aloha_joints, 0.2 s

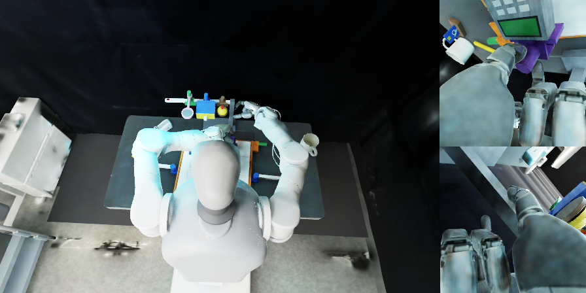R joints 84 -24 -7 40 -59 4 13, 657 -94 154, 7 70 -71, -100 10 0, 45, tips -51 -70 200, -47 -126 201, -24 -78 97, -3 -79 92, 16 -86 81. L joints 97 -16 -27 82 -53 -16 -35, 503 -74 120, -2 -41 -91, 99 15 -8, 17, tips -42 85 192, -42 111 192, -24 80 99, -4 81 93, 14 86 82. Camera -173 -13 1281, 47 1 -88, 2 -100 1
[1.685, -0.277, -0.463, 1.435, -0.931, -0.281, -0.606, 0.18, -0.042, 0.085, 0.192, -0.042, 0.111, 0.192, -0.024, 0.080, 0.099, -0.004, 0.081, 0.093, 0.014, 0.086, 0.082, 1.460, -0.427, -0.124, 0.703, -1.031, 0.069, 0.233, 0.48, -0.051, -0.070, 0.200, -0.047, -0.126, 0.201, -0.024, -0.078, 0.097, -0.003, -0.079, 0.092, 0.016, -0.086, 0.081]

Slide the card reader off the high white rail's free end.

[1.652, -0.130, -0.501, 1.252, -0.855, -0.311, -0.616, 0.00, -0.042, 0.084, 0.192, -0.042, 0.111, 0.193, -0.024, 0.080, 0.099, -0.004, 0.081, 0.093, 0.014, 0.086, 0.082, 1.461, -0.427, -0.124, 0.703, -1.031, 0.069, 0.233, 0.51, -0.051, -0.071, 0.200, -0.047, -0.126, 0.201, -0.024, -0.078, 0.097, -0.003, -0.079, 0.092, 0.016, -0.086, 0.081]
